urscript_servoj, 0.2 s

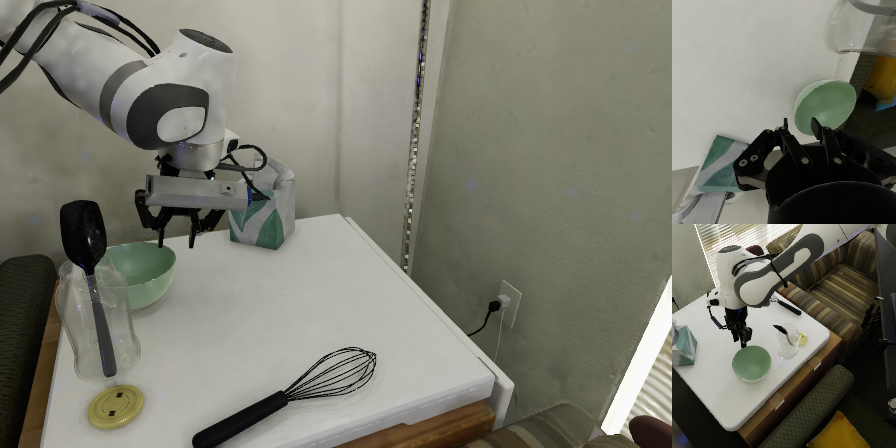R joints 6 60 10 -68 13 129 -52, 736 231 114, -3 31 -95, -80 56 21, 46. Camera 328 -347 492, 75 48 -45, 55 -83 4
servoj([0.1112, 1.0442, 0.1720, -1.1803, 0.2313, 2.2512, -0.8996])
rq_move(121)

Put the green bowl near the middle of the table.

servoj([0.1116, 1.0514, 0.1717, -1.1728, 0.2310, 2.2482, -0.8992])
